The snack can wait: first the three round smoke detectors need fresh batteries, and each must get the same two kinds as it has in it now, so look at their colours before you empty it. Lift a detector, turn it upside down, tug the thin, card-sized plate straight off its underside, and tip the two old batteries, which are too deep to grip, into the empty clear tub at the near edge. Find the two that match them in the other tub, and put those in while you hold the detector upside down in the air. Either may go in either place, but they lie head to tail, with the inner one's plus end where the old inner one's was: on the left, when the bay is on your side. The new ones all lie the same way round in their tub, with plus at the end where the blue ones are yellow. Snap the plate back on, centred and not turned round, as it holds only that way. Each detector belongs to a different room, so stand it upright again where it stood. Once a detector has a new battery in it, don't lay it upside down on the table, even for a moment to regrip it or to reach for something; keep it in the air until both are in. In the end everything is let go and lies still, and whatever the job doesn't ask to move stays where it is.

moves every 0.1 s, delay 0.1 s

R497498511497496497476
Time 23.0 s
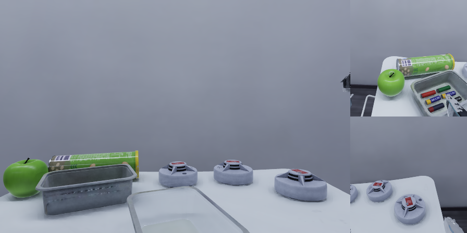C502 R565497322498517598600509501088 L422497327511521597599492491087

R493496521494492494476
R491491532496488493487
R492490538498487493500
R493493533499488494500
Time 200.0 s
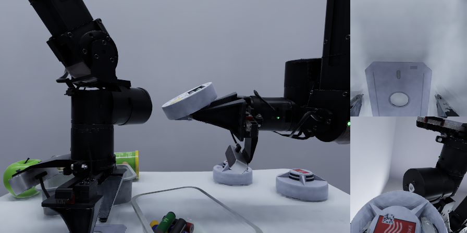C502 R506504346401498512488521403044 L470548328499600499503501600068

hold
hold
hold
L500501500500500500460
L500501500500500500460
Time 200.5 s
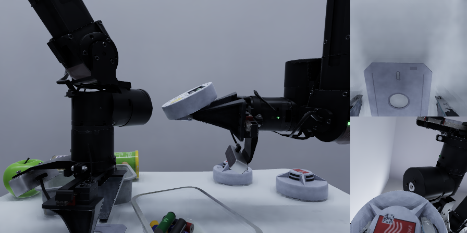C502 R506504346401498512488521403044 L470548328499600500503500600061

L499501497499500500460
L500501497499500500460
L499501497499500500460
L499500497499500500460
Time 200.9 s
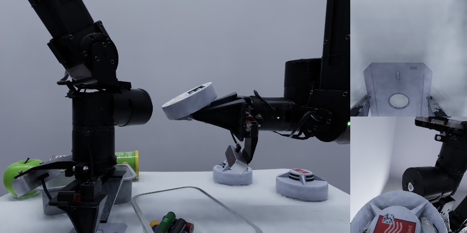C502 R506504346401498512488521403044 L470548329499600501503499600051

L500500498
L499501498
L499500498
L500500498
L500500498
L500500498
L500500498
L500500498
L500500498
L500491498
L500483498
L500465502
L504451510504500498490
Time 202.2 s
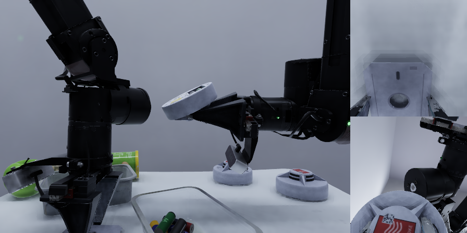C502 R506504346401498512488521403044 L468545325498600495504505600051

L507445514505500496490
L509446516505500495490
L516445525507500489490
L522443533508499484490
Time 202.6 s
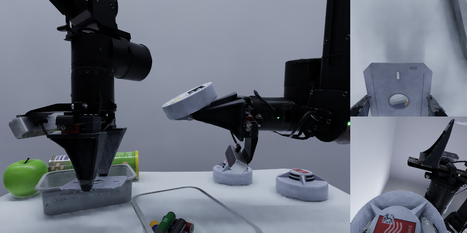C502 R506504346401498512488521403044 L472527329503600497504503600051

L522442535509500481490
L520442533509500481490
L517437531511501482490
L515433530512502481490
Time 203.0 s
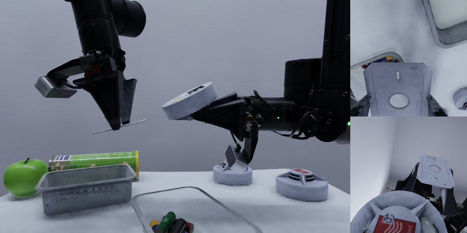C502 R506504346401498512488521403044 L479507339525597503502497600051

L518440523512502483490
L523449517510502486490
L535472508508501492490
L545490502506500495490
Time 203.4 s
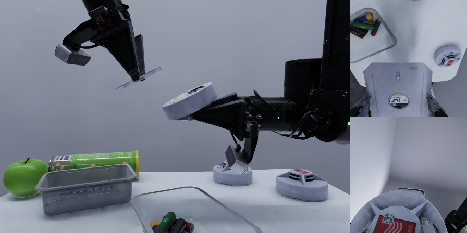C502 R506504346401498512488521403044 L485490345541591509503488599051

L542503503504499498490
L533503509506497498490
L520501513507496498490
L513501514507497497490
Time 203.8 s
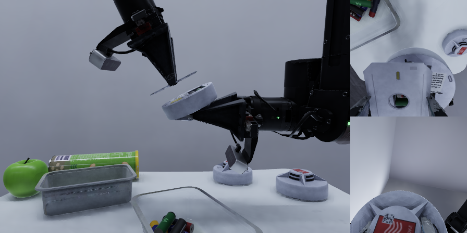C502 R506504346401498512488521403044 L500493342543590508505489599051

L508499514506498497490
L507496513506498498490
L505492511506498498490
L504490511506498498490
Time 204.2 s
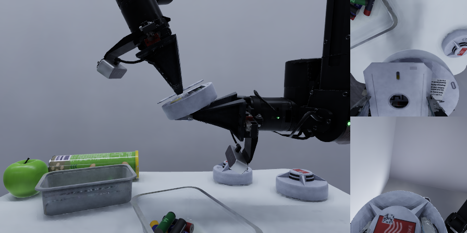C502 R506504346401498512488521403044 L502496342543590509504488599051

L504490511506498498490
L504490511505498498490
L504490511505498497490
L503492508504499498490
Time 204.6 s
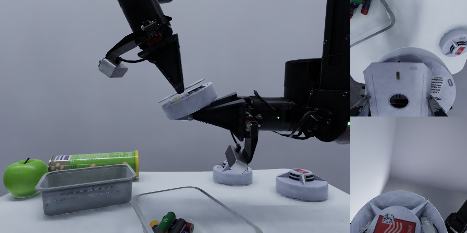C502 R506504346401498512488521403044 L502495343543589511503486599051

L501495505503499499490
L500496503
L500497501
L500498500
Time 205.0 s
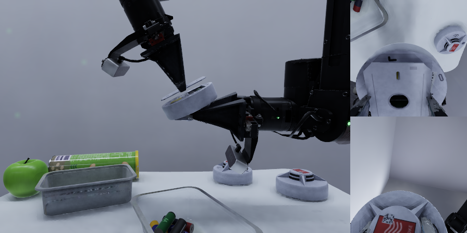C502 R506504346401498512488521403044 L503494345544589514502484599051

hold
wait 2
L500502500499500501490
L500504500498500502490
L500506500
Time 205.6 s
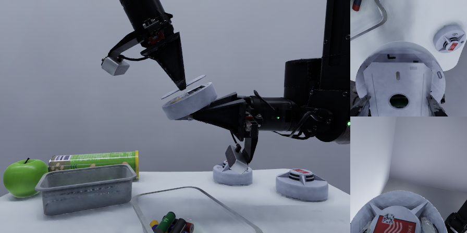C502 R506504346401498512488521403044 L503493345544588514502483599051

L500508500498500503490
L501507500
L501507500
L503509499
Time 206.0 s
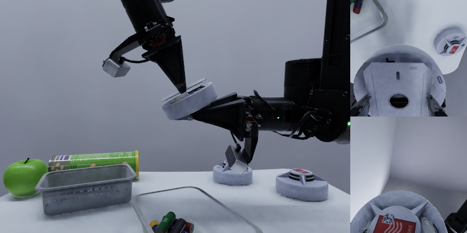C502 R506504346401498512488521403044 L503495346543590513502484599051

L504511499
L504513499
L504514500
R499498500 L503512499
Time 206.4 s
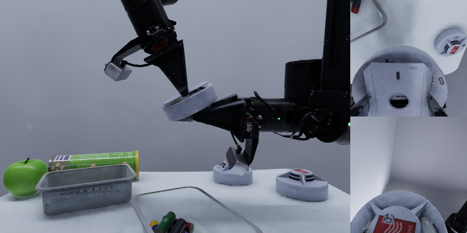C502 R506505346401498512488519403044 L504496346543589514502484599051

R499497500 L503510498
R499497500 L501508498
R499497500 L501505498
R499497500 L500503499
R499498500 L499501499
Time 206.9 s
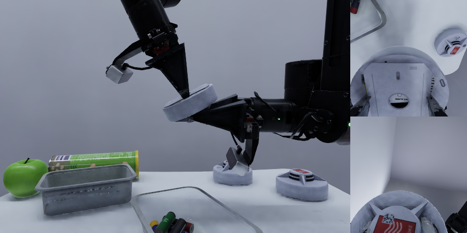C502 R506505346401498512488520403044 L504497346543589514502484599051

L499499500
hold
hold
R501502501 L501503500
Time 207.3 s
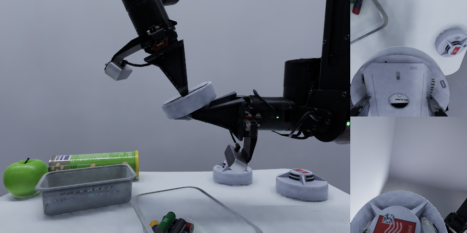C502 R505504346401497511488521403044 L504496345542590513503484599051

R501502501 L501502500
R501501501 L501502500
L501502499
hold
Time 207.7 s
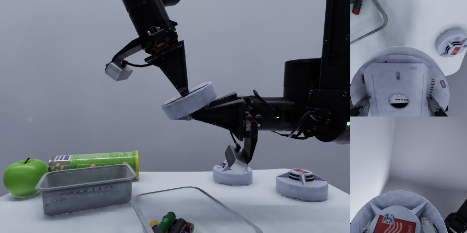C502 R505504346401497512488521403044 L504496346542590513503484599051

hold
hold
L500501500500500499518
L500500500500500499518
L500499500500500500515
